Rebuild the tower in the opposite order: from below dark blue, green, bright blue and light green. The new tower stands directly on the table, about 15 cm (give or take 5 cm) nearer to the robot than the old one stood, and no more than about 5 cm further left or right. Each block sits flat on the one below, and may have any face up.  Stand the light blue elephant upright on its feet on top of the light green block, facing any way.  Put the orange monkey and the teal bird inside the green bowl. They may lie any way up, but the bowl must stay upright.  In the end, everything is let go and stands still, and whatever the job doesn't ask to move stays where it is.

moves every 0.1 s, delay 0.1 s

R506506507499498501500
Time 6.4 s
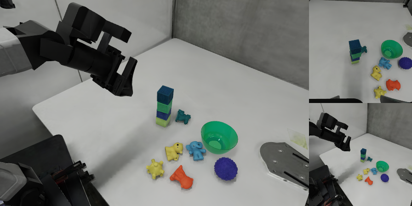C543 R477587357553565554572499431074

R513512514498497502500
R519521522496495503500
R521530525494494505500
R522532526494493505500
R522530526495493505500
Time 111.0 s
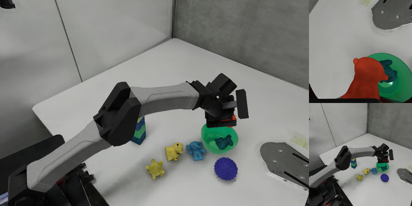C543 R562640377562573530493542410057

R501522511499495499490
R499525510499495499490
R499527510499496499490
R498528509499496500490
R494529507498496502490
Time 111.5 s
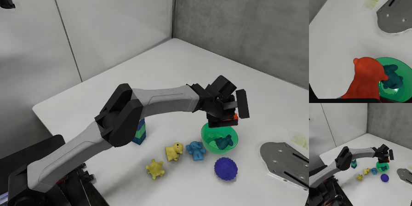C543 R565641379565569533498545411057

R493529506497497503490
R493529506497497503490
R493528506497497503490
R494527505497497503490
R494526506497497503490
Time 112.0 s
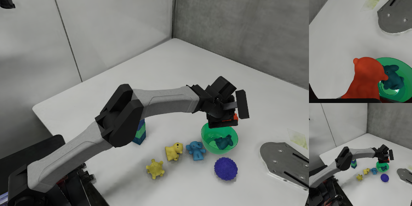C543 R564643379565569533499545411057

R495521505498498502490
R498508505
R501494503
R504491501
R504491500
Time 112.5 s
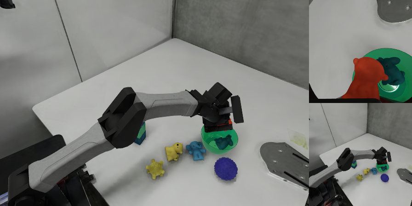C543 R562651380561572533499542409057

R504491500
R504491500
R503492500
R503492500
R503493500
R502493499
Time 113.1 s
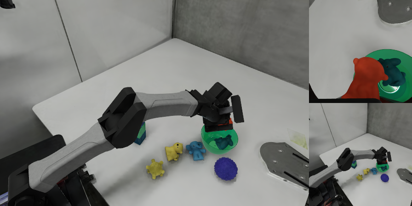C543 R562650380562571533499542409057

R501494500
R500496500
R500496499
R500496499
R500496500
R500497500
R500497500
R500496500
R500497500
R500497500
R500497500
R500497500
hold
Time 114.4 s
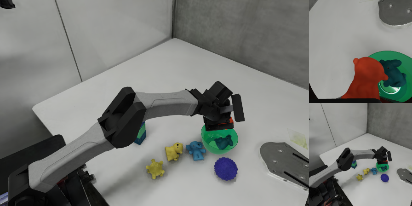C543 R563649381562571533500543410057

hold
hold
R500502499
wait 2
R499509500
R499516500
R498525500
R495532499
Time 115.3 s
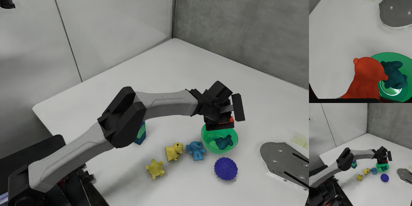C543 R563649381563569534501544410057

R495533498
R495532497499500503490
R496529498499500503490
R494529497498500504490
R494529497498500504490
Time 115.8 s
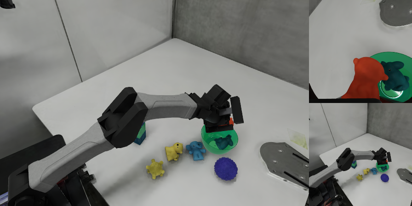C543 R564651381565568535501544410057

R494529497498500504490
R494529497498500504519
R494529497498500504519
R494529497498500504518
R493529497498500504500
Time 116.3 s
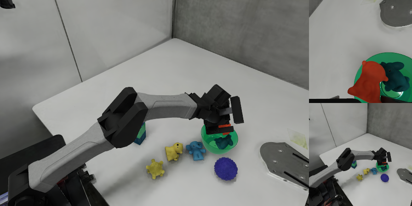C543 R564652381565568535501545411075

R493526497498500504500
R495517497498500503500
R502487501501500498500
R508461504503500494500
R512437506505500490500
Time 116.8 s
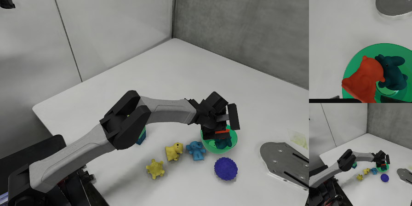C543 R562660380562571533500542409075

R516413508507500487500
R516414508507500487500
R514423508506500488500
R508428505502497492500
R504430501498495495500
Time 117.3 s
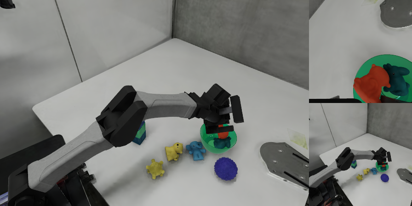C543 R564650381565567535502545411075

R499433497494490495490
R496445494492486494490
R484475487487483499493
R480486483486481500494
R482486483487481498493
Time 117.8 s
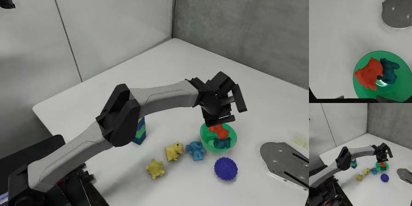C543 R558642377555577532511532406057

R479489479486481500495
R480487478486482499492
R483485479488482498500
R484484479488483498493
R485485480488483498500
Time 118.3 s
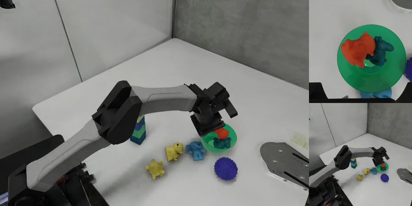C543 R546653368540588526530514406042

R485488479488483498492
R486489480487484498500
R494482486491488496500
R498481489492490495496
R500480490493491495494
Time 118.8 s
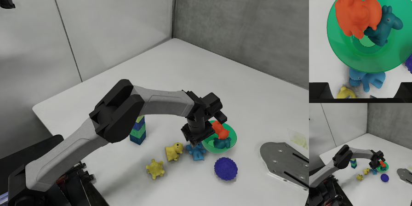C543 R537662360529594519547503412031

R500480491494491495500
R501478493495492495500
R504478497496494495500
R507477500498495494500
R508478501498496494500
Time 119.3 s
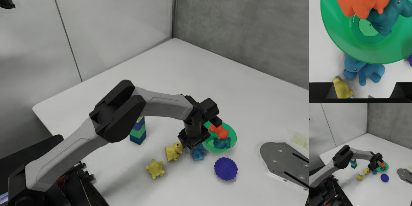C543 R534666355525596514555498416028

R507481501498497494500
R506484501498497495500
R505486502498497495500
R506487503499497495500
R506486503499497495500
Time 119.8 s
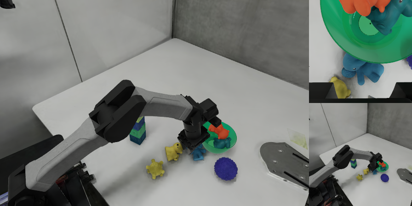C543 R534666354525596512557495418028

R506485503499498496500
R506484503500499496500
R507484503500499495500
R507484503500499496500
R506484503500499496500
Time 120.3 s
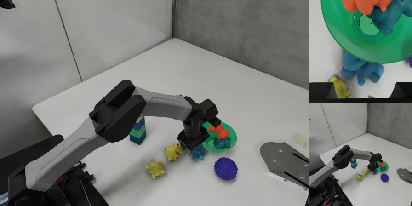C543 R534667354525596512558495419028

R506484504500499496500
R506484504500499496500
R506485504501500496500
R506485503501500497500
R505489501
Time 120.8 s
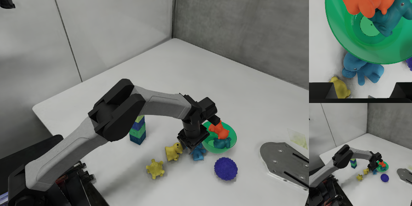C543 R534665355527596511559493419028

R503494501
R502498500
hold
hold
hold
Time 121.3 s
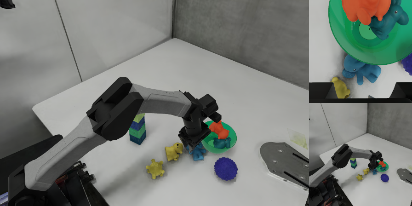C543 R535663355529595512559492419028

R500502499
R499502499
R499503499
R499503499
R499503499
R499502499
R499508499499497500500
R499514499498493499500
R498529498497491500500
R493544495495489503500
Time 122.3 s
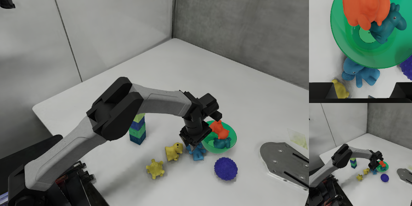C543 R537662356531594513561491421028

R492546495495492504500
R492548496495495505500
R496536499497497503500
R503521503499498500500
R504512504
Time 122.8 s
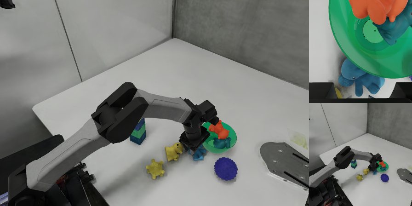C543 R538670355530595513566489426028

R503512503
R497516501
R496517500
R496517500
R496517500
R496517500
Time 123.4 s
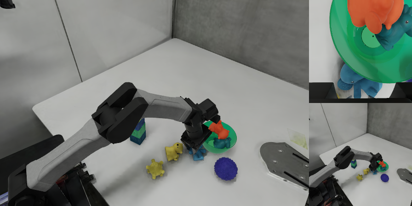C543 R540669356532594514567488426028

R495514500
R497508500500500501472
R500501501500500500472
R500499500500500500488
R500499499500500501494
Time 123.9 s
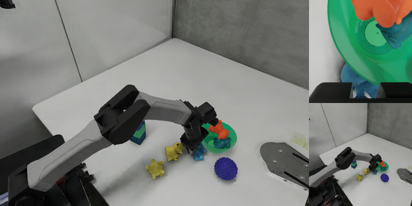C543 R539673356531594513567488427007

R500499500500500501494
R500499500500500500494
R499495498
R499491497
R498488495501500499494
R498484493
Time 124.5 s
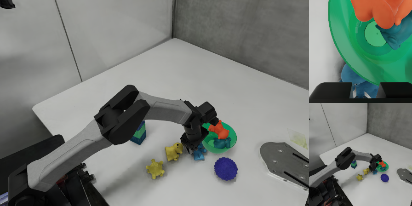C543 R539673356531594513567488427007

R497480491
R498476490
R499477491
R502479491502501498494
R502480492502501498494
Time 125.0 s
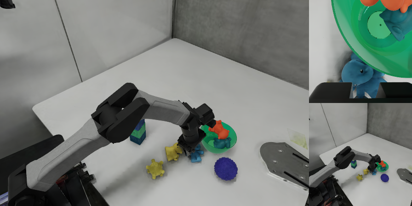C543 R536674354529595512568488428007

R502482492502501498494
R503482494502501498494
R504482495502501498494
R504482496502501498494
R504482495502501498494
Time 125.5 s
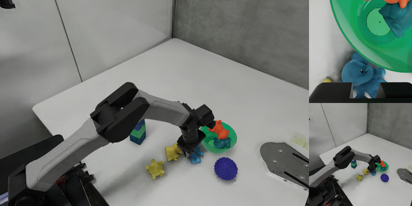C543 R535674353529595512568488428007

R504481496502501498494
R505482498502501497494
R505485501502500497494
R502491503
R500499502
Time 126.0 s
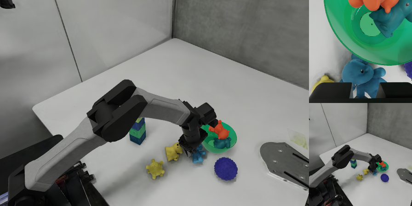C543 R536669351531594512567488427007

R498504500
R498504500
R498504500
R498503501
R499502501
R499502501
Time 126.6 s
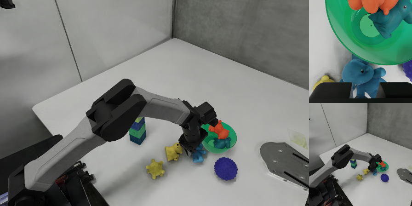C543 R537668351531594512567487427007

R499502500
R500502500
R499502500
R499502500
R495491492
R490481484
R485462474
R489443468502501497494
R489431470505501496494
R484430474508500496494
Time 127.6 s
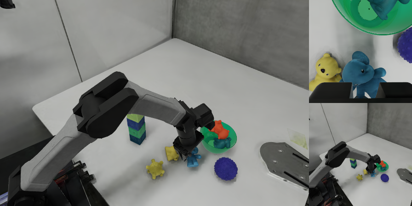C543 R529663343527596511568489427007

R473436487513499499494
R464443498517499501494
R462452512521499502494
R462458521524499503494
R466467526525500504494
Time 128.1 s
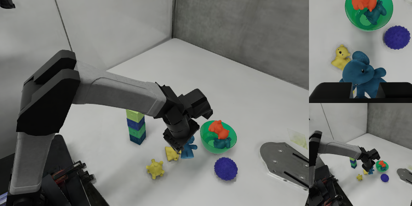C543 R518636338531591528567500426007

R470472529525501504494
R471474529525501504494
R470474529525501504494
R469473530525501505494
R469472530524501505494
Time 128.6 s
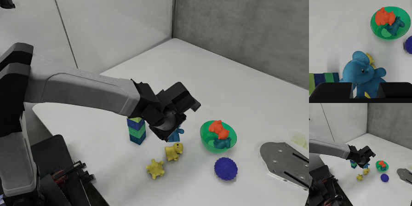C543 R507626347530578554567523430006

R468472530524501506494
R467472532524500506494
R466473532524500507494
R465474531524500508494
R464475529523500509494
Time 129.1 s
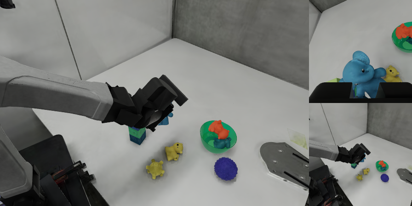C543 R498616358531558575567542440006

R464475528523499510494
R464476528522499510494
R464478527522499511494
R463484527522499511494
R463489526521500512494
